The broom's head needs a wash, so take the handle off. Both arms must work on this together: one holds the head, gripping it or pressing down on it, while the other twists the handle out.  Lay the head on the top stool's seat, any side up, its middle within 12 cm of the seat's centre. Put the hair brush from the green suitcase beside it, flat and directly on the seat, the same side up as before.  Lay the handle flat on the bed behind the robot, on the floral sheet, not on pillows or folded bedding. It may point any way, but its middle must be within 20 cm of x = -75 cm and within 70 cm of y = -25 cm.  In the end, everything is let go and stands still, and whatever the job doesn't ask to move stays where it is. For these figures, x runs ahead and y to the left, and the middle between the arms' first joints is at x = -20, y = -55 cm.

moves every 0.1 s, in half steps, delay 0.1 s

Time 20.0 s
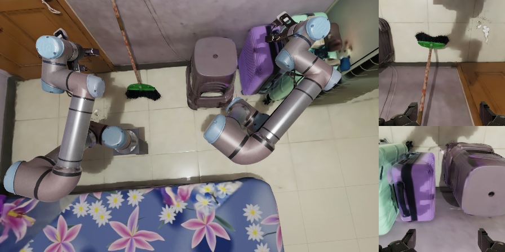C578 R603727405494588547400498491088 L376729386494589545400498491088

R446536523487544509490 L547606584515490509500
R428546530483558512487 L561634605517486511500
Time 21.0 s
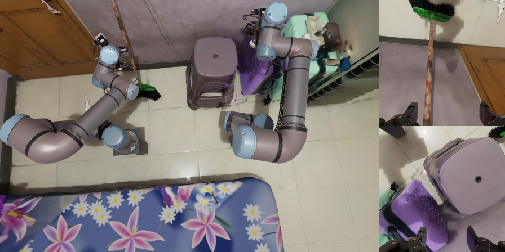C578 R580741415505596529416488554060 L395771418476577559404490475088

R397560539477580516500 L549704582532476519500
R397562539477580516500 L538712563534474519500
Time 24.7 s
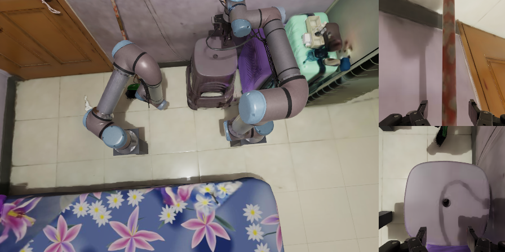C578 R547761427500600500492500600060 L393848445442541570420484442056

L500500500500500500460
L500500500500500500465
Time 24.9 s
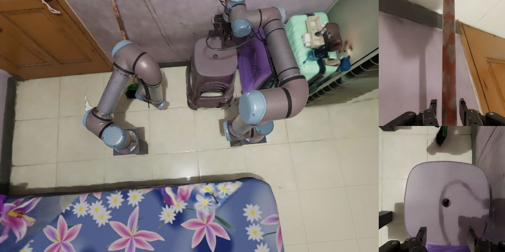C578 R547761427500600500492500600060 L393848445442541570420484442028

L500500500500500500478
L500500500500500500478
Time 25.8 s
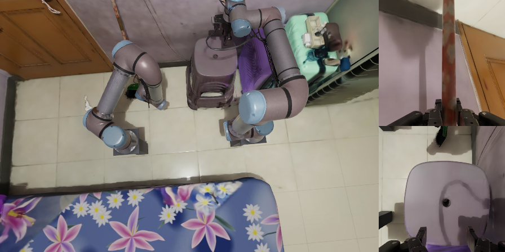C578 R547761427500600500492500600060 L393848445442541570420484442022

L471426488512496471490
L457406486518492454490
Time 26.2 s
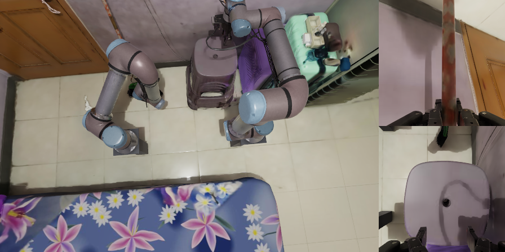C578 R547761427500600500492500600060 L390841444445544571420494441022

L436388479536492427490
L438384479540494424490
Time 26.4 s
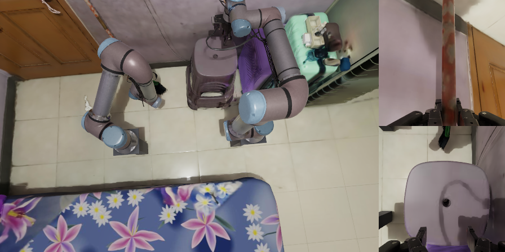C578 R547761427500600500492500600060 L387835443450547572421509439021

L446378477546498424490
L452370474548500426490
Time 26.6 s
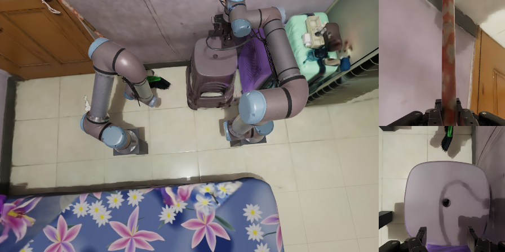C578 R547761427500600500492500600060 L383828441456549575425526439021

L459360469552504427490
L467352465554506431490
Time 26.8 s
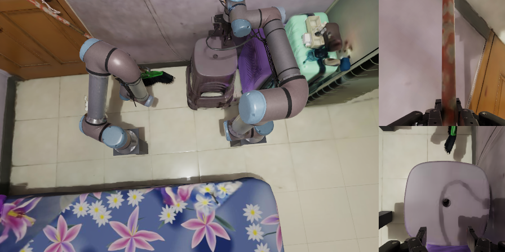C578 R547761427500600500492500600060 L380821440464548580431543443021

L476342460559510435490
L484334455563512438490
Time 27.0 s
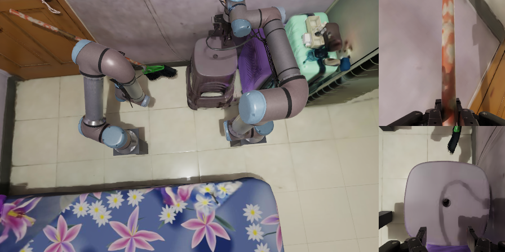C578 R547761427500600500492500600060 L378813438471543585438559449021

L496326450565516444490
L504322448568520448490
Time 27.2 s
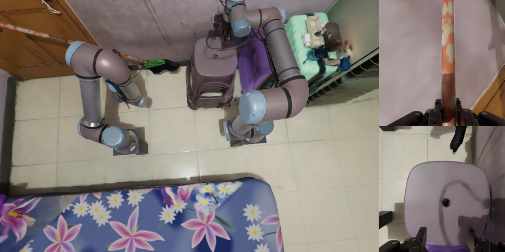C578 R547761427500600500492500600060 L376803436479536591445573459021

L519322444572524454490
L531324441575526459490
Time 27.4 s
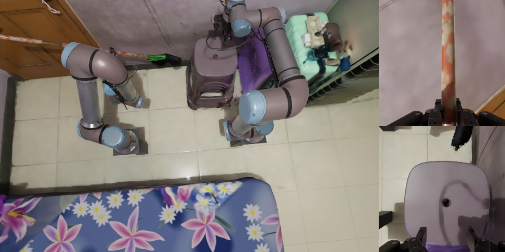C578 R547761427500600500492500600060 L377793433486524596453584472021

L547336444575528465490
L562348447578530469490
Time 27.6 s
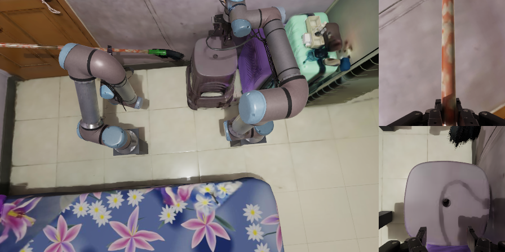C578 R547761427500600500492500600060 L378782430492510599460591488021

L580374453578530475490
L597394462580532477490
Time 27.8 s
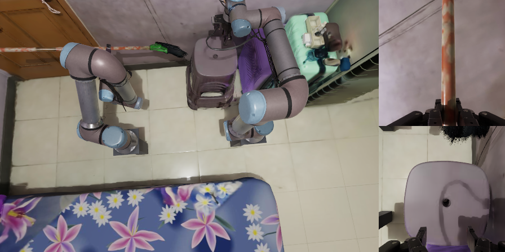C578 R547761427500600500492500600060 L382773427498495600466594505021

L620434472581530479490
L639468480581528479490
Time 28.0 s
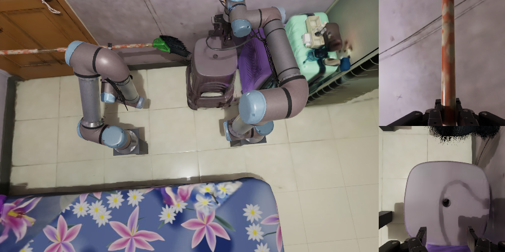C578 R547761427500600500492500600060 L387766425504478597471593522021

L656518489578524477490
L666560494576522475490
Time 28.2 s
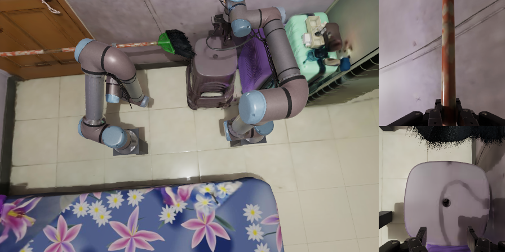C578 R547761427500600500492500600060 L395763424509462592477589539021

L666600496566518474490
L662628496560514473490
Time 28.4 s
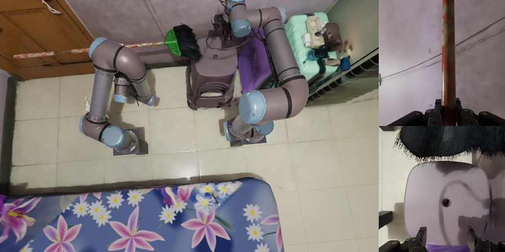C578 R547761427500600500492500600060 L405765424511447584483582554021

L650650495548512472490
L640662492540510472490
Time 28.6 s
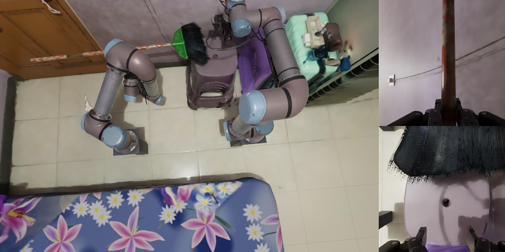C578 R547761427500600500492500600060 L415772424510436576489575565021

L622662492532508473490
L607660489526506474490
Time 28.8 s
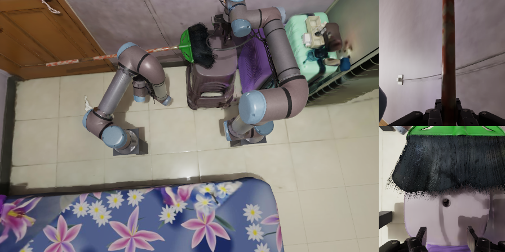C578 R547761427500600500492500600060 L424782424508429570495569572021

L587648488520504478490
L571636488514504481490
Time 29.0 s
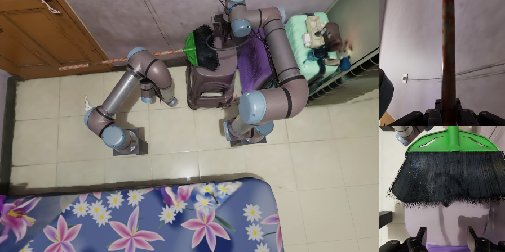C578 R547761427500600500492500600060 L431791423505424565499565576021

L553618489511502485490
L539604491507502487490
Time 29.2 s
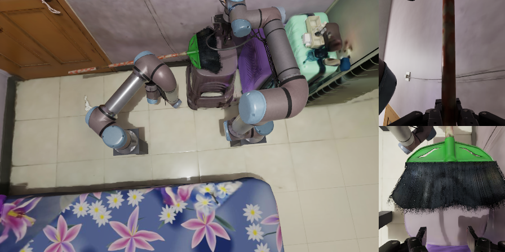C578 R547761427500600500492500600060 L435800422502422563503563578021

L526584494505500492490
L516568495503500494490
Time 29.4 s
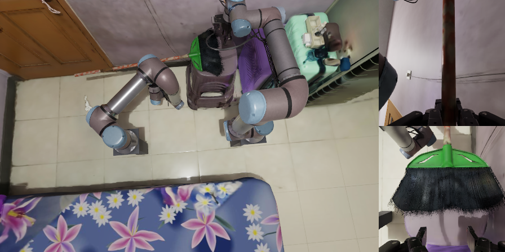C578 R547761427500600500492500600060 L438806422500421561505561579022

L510546497
L504528498
